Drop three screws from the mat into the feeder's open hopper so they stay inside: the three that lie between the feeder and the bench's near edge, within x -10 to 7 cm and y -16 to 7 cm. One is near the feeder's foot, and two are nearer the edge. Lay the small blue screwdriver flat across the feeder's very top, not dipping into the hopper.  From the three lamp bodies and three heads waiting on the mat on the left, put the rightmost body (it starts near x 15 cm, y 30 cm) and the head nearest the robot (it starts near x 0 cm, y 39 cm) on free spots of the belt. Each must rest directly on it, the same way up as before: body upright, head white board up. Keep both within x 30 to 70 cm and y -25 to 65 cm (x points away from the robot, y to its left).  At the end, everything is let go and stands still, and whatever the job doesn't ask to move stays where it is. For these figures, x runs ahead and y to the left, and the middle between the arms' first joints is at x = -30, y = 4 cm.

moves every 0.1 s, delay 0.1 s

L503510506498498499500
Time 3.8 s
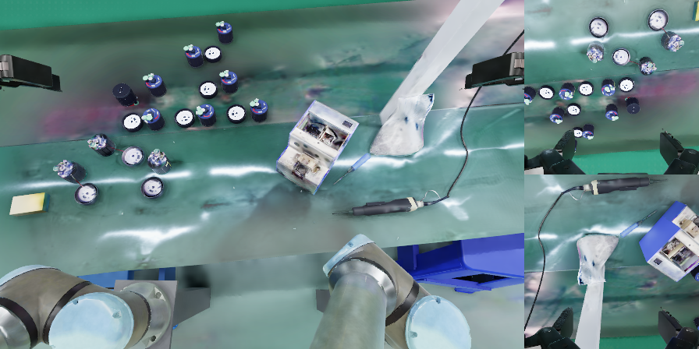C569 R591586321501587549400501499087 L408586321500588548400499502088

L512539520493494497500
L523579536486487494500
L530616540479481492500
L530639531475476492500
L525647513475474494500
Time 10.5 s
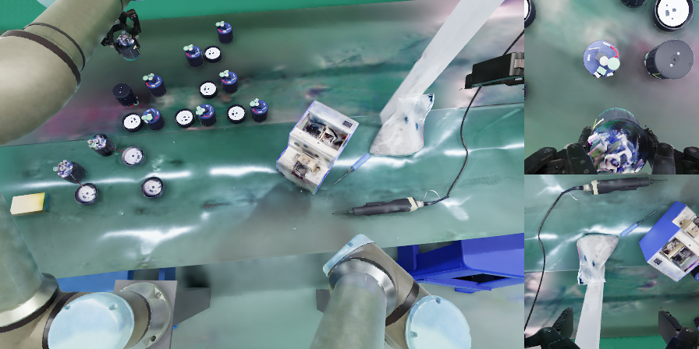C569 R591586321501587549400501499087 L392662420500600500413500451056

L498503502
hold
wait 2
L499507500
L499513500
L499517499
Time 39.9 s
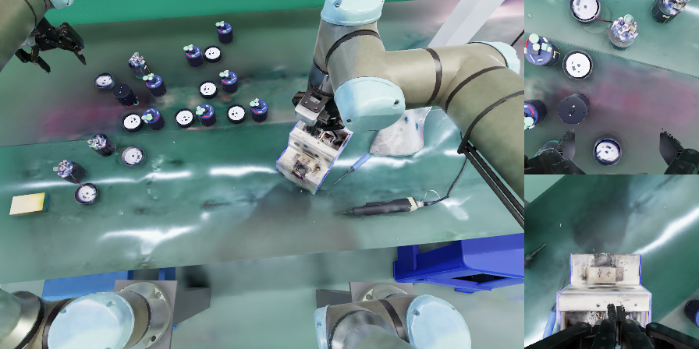C569 R530641332500600500418500557003 L367644383500600500406500467088

R499500499
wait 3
R504502505
R507502510
R509502512
R508503512
R508506512
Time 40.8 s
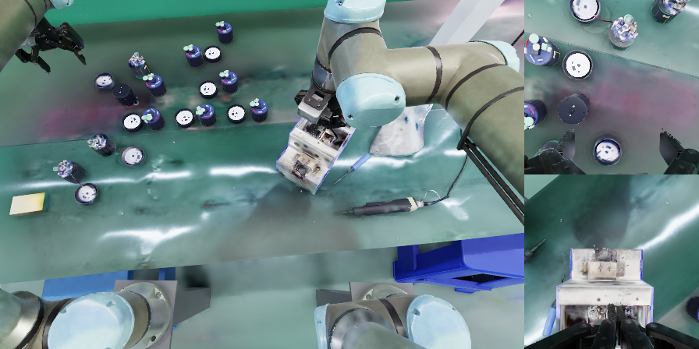C569 R532642334500600500417500556003 L367644383500600500406500467088

R506506511
R505508509
R505510509
R505510507
R504512505
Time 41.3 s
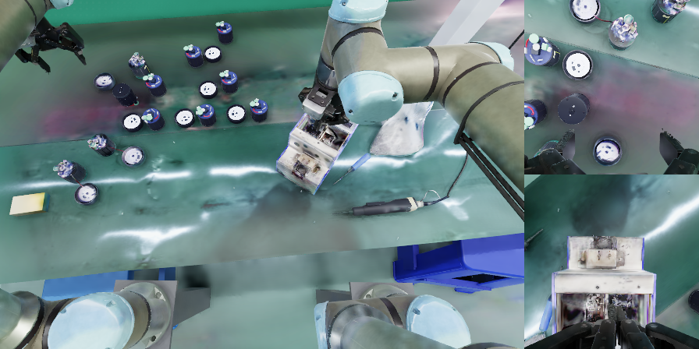C569 R535645339500600500417500556003 L367644383500600500406500467088

R503513504
R503515504
R503515503
R502516502
R502517502
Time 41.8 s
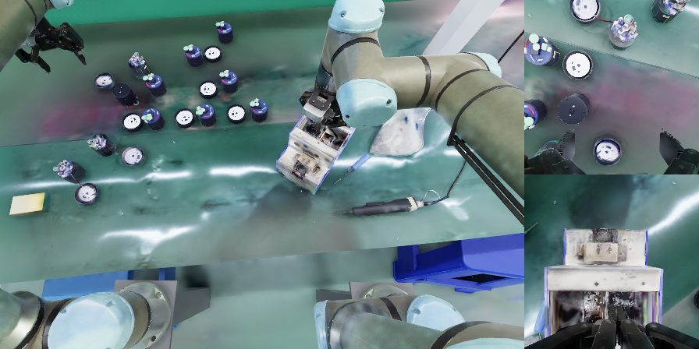C569 R536651340500600500417500556003 L367644383500600500406500467088

R501514501
R501508501500501500523
R500503501500501500523
R500501501500500500523
R500500501500500500511
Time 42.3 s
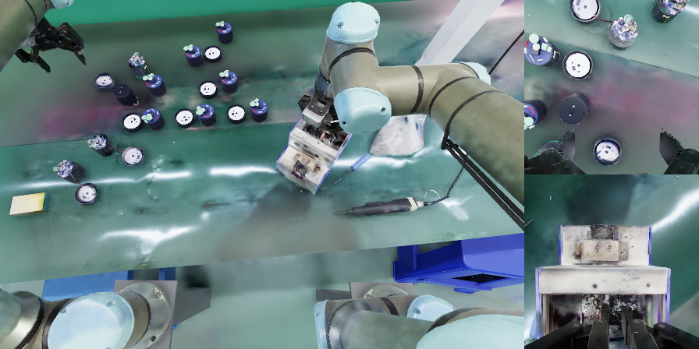C569 R536655340500600500418500557021 L367644383500600500406500467088

R500489500
R500478500
R500461489500505500500
R500452477500510500500
R500451462500513500500
